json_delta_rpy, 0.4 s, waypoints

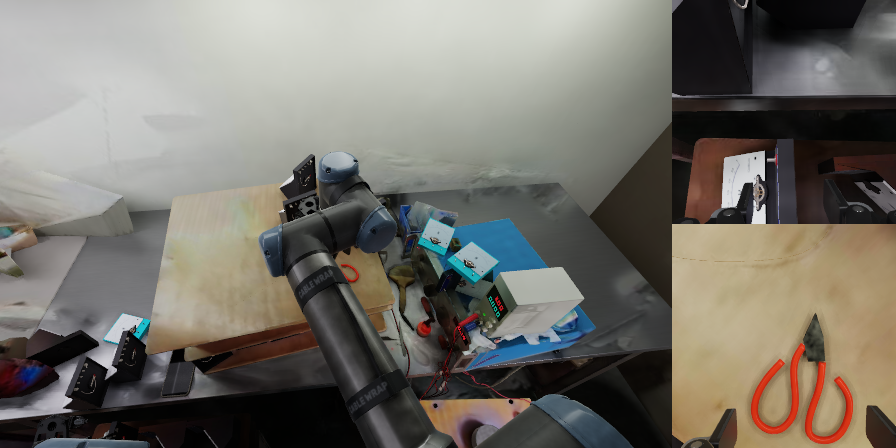R 601 -45 343, 0 1 -100, 73 -69 0, 87. L 342 614 5, 42 0 -91, 0 -100 0, 52. Camera 144 5 1002, 67 -7 -74, -11 -99 0

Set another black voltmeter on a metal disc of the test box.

{"right": {"position": {"x": 8.8, "y": -18.6, "z": 61.8}, "rotation": {"roll": 3.5, "pitch": -2.7, "yaw": -31.5}, "grip": 1.00}, "left": {"position": {"x": -0.1, "y": 0.0, "z": 69.9}, "rotation": {"roll": 0.4, "pitch": -0.1, "yaw": 0.0}, "grip": 1.00}}
